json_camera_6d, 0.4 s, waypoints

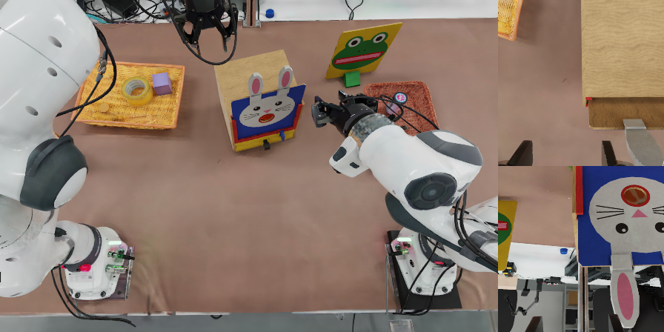R 189 -161 700, -21 -57 79, -96 26 -7, 53. L -88 -279 708, 4 51 86, 97 -23 9, 56. Camera 1034, -1 -35 -94
{"right": {"position": [0.189, -0.161, 0.700], "rotation": [0.164, 0.781, 0.603, -0.964, 0.257, -0.071], "gripper": 0.053}, "left": {"position": [-0.088, -0.279, 0.708], "rotation": [-0.245, -0.831, 0.500, 0.969, -0.229, 0.094], "gripper": 0.056}}

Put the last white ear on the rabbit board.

{"right": {"position": [0.189, -0.161, 0.700], "rotation": [0.154, 0.781, 0.606, -0.963, 0.256, -0.085], "gripper": 0.054}, "left": {"position": [-0.087, -0.276, 0.709], "rotation": [-0.239, -0.825, 0.512, 0.969, -0.237, 0.071], "gripper": 0.056}}
